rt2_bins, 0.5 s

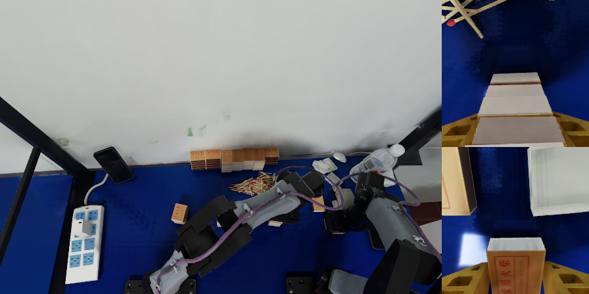R 180 -313 21, 0 1 -100, 0 -100 -1, 37. L 209 -119 34, -1 1 -100, -17 -98 -1, 36. Camera 23 53 846, 47 0 -88, -2 -100 -1

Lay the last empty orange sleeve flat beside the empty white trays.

0 128 128 123 127 128 129 113 129 128 126 128 127 128 68
